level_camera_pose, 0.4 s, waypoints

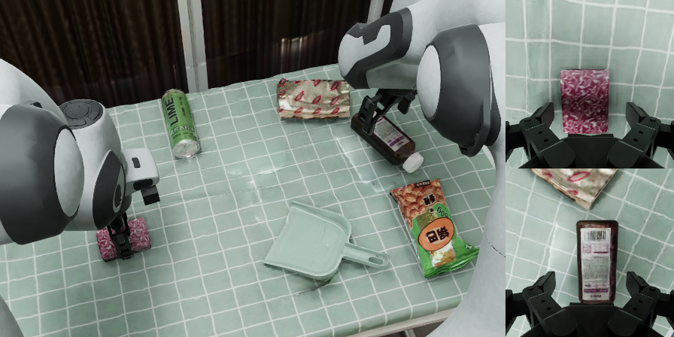R 259 939 795, -2 100 1, 81 1 59, 85. L -235 982 564, 2 100 -1, 34 -1 -94, 85. Camera 1019, 0 81 59, 100 0 0
R565735449498600501581501559085 L441746391502600499534499406085

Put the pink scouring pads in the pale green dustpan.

R566735450500600500580500560085 L441747393501600500535500406085
